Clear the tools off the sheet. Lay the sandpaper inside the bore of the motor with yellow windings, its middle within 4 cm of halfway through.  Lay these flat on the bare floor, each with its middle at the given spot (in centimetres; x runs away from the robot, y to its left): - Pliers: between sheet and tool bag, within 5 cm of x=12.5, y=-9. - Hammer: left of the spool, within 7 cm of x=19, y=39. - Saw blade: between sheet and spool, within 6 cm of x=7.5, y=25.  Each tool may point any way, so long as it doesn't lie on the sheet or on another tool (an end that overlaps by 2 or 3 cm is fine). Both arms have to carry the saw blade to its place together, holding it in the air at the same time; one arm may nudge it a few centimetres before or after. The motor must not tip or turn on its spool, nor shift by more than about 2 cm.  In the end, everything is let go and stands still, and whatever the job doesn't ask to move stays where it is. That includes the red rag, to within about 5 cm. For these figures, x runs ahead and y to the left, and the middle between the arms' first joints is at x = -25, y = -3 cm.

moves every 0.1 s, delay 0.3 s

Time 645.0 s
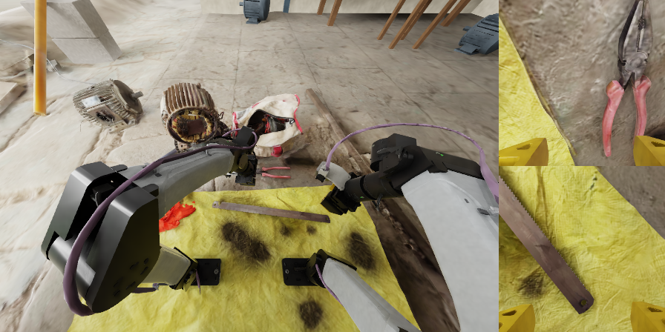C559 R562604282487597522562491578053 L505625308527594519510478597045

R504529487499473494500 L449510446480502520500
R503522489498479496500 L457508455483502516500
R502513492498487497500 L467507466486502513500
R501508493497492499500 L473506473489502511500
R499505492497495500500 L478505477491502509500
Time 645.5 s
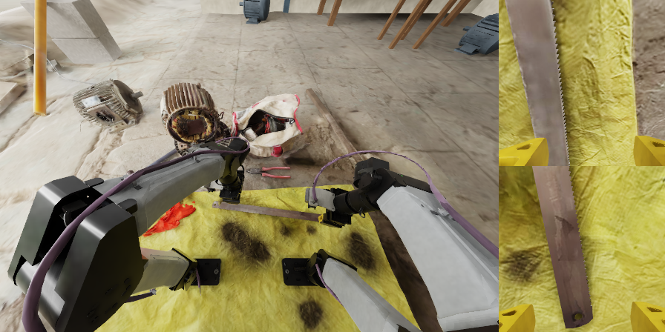C559 R562619275486598515522488597053 L490627291508600498512501599045

R498505491496497501500 L479505479492502508500
R498504491496498501500 L480505479492501508500
R498504490496499501500 L480505479492501508500
R497504490495499501500 L480505479492501508500
R497504490495499501500 L480505479492501508500
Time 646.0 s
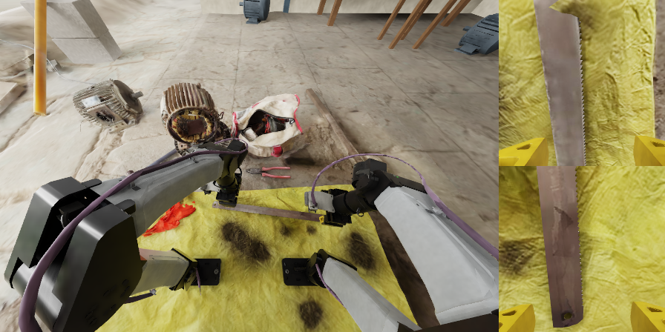C559 R563621275487598516513486598053 L487628289505600495513505599045

R497504490495500501500 L480506479492501508500
R497504490495500502500 L480506479491501508500
R497504490495500502500 L482504481492501507500
R497504490495500502500 L485503485493501506500
R497504490496499502500 L486503486494501506500
R497504490496500502500 L487503486494501506500
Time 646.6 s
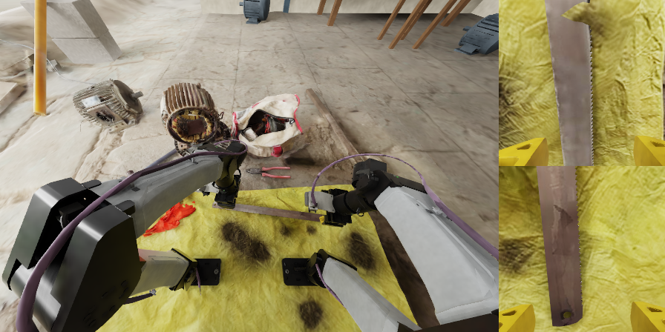C559 R563621275488598516512486598053 L486628287503600493513507599045

R497504491496500502500 L487503486494501506500
R496504490495499502500 L487503486494501505500
R496504490495499502500 L487503486494501505500
R496504490495499502500 L488503486494501505500
R496504490495499502500 L488503486494501505500
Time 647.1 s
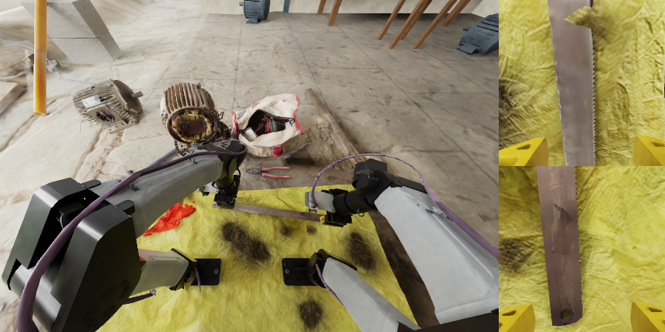C559 R564621275488598516512486598053 L485628287502600493513507599045

R496504490495499502500 L488503486494500505500
R496504491496500502500 L488503486494501505500
R496503492496500501500 L488503486494500505500
R498502494 L488503486494500505500
R499500496 L488503486494501505500
R499500496 L488503486494501505500
R499500496 L488503486494501505500
R499500497 L488503486494501505500
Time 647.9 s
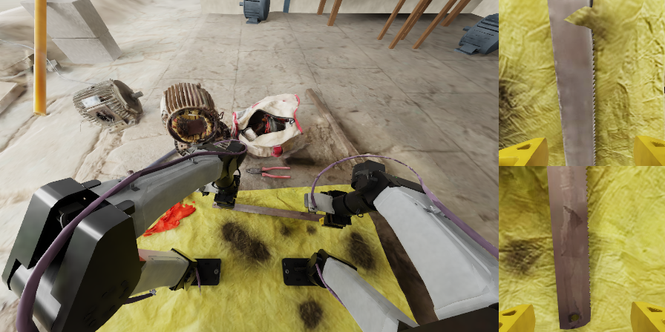C559 R563622274487598513512489599053 L485628287502600493513507599045

R499500497 L488503486494500505500
R499500497 L489503488495500505500
R499500497 L491502491496500504500
R499500497 L494501494497500503500
R499500497 L494501494498500502500
R499500498 L495501495
L495501495
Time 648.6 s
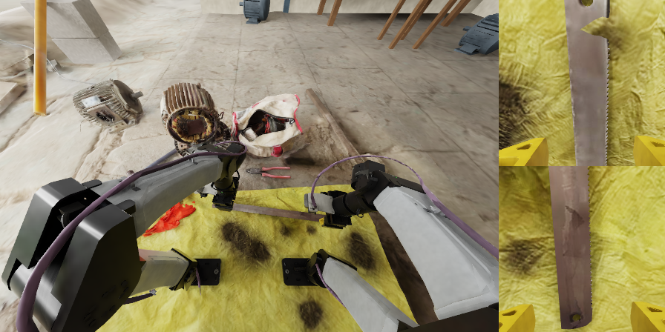C559 R563622274487598513512489599053 L483629285500599489513511599045

L496501496
L496501496
L496501496
R499513498 L493513495498501502506
R499525496500502500500 L491525493498502502506
R499524497 L493523495
R502523502503502499500 L496524500
